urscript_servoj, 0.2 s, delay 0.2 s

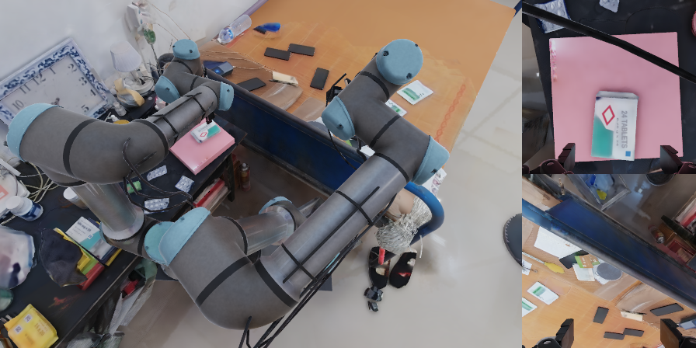R joints 45 -127 110 -94 -70 -42, 374 -275 425, 49 0 -87, -2 100 -1, 88. L joints 74 -83 110 -117 -90 29, 519 210 144, 0 0 -100, 70 71 0, 88. Camera -196 -50 1042, 47 1 -88, 6 -100 2
servoj([0.7851, -2.2160, 1.9195, -1.6492, -1.2219, -0.7392]) # right
rq_move(0) # right
servoj([1.2893, -1.4460, 1.9171, -2.0441, -1.5735, 0.5013]) # left
rq_move(0) # left

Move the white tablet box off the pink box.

servoj([1.2836, -1.3701, 1.9680, -2.1701, -1.5746, 0.5481]) # left
